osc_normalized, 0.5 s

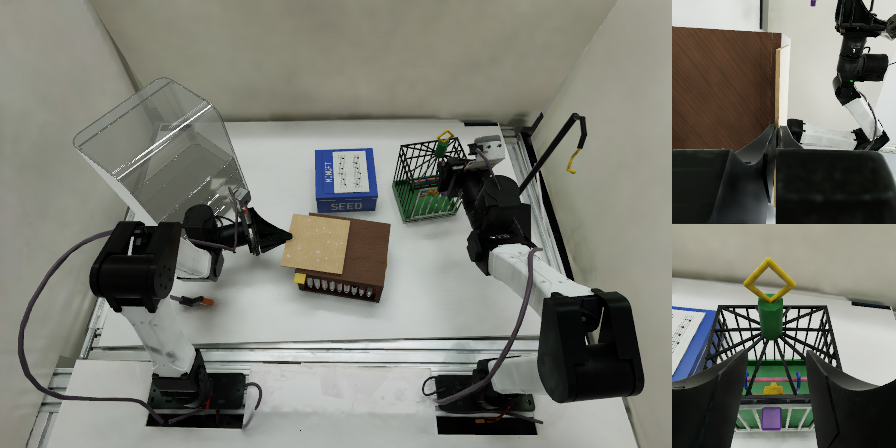R 452 -249 231, 99 16 -3, 16 -99 1, 48. L 327 129 120, 35 -93 -9, 5 -8 100, 3. Camera -80 2 882, 50 1 -87, 1 -100 -1

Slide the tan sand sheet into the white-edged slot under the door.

[0.003, -0.012, 0.002, 0.003, -0.009, -0.001, -0.10, 0.022, -0.001, 0.165, -0.004, 0.030, 0.002, 1.00]
